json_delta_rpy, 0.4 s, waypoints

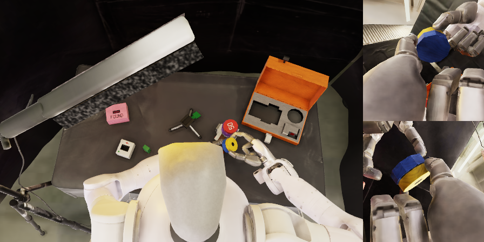R 307 -157 194, 9 98 -16, -98 11 15, 51, tips -44 -73 200, -41 -136 198, -18 -80 97, 2 -80 89, 20 -86 80. L 304 -126 168, -15 -70 69, 41 -68 -60, 72, tips -50 63 199, -48 149 199, -16 78 99, 5 79 94, 23 83 83. Camera 9 25 1272, 34 2 -94, 3 -100 -1

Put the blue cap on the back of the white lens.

{"right": {"position": {"x": -0.2, "y": 0.1, "z": -0.5}, "rotation": {"roll": -0.1, "pitch": 0.1, "yaw": 0.1}, "grip": 0.45, "thumb": {"thumb_x": -0.4, "thumb_y": 0.8, "thumb_z": 0.1}, "index": {"index_x": 0.1, "index_y": 0.3, "index_z": 0.0}}, "left": {"position": {"x": -1.5, "y": -13.4, "z": 13.3}, "rotation": {"roll": -0.5, "pitch": 0.0, "yaw": 0.4}, "grip": 0.47, "thumb": {"thumb_x": 4.1, "thumb_y": 8.1, "thumb_z": 0.0}, "index": {"index_x": 3.9, "index_y": -9.8, "index_z": 0.6}, "middle": {"middle_x": 0.0, "middle_y": -0.1, "middle_z": 0.1}}}
